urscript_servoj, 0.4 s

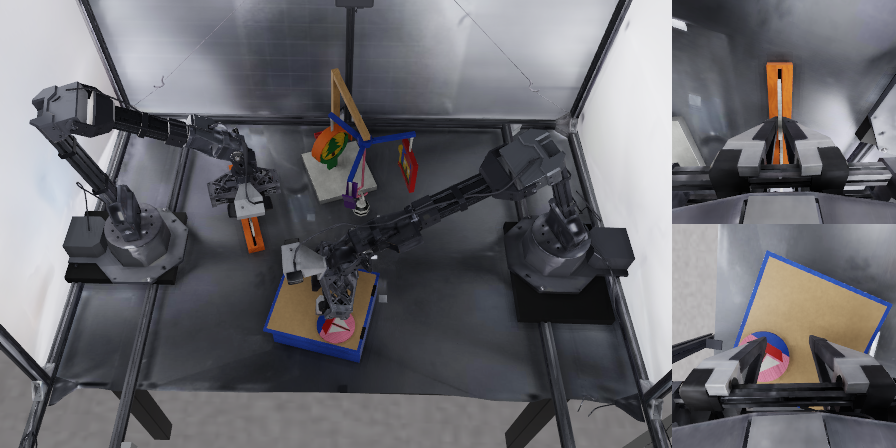R joints 22 26 -10 -7 53 15, -179 54 132, -5 37 -93, 98 17 1, 49. L joints 13 -12 44 0 58 86, 57 220 98, 0 0 -100, -29 96 0, 3. Camera -742 4 1206, 57 1 -82, 3 -100 0
servoj([0.3754, 0.4458, -0.1724, -0.1256, 0.9234, 0.2573]) # right
rq_move(35) # right
servoj([0.2235, -0.2137, 0.7634, 0.0055, 1.0123, 1.5046]) # left
rq_move(242) # left

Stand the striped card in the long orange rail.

servoj([0.3660, 0.4408, -0.1707, -0.1172, 0.9222, 0.2587]) # right
rq_move(38) # right
servoj([0.2254, -0.1970, 0.7625, 0.0114, 1.0177, 1.4948]) # left
rq_move(255) # left
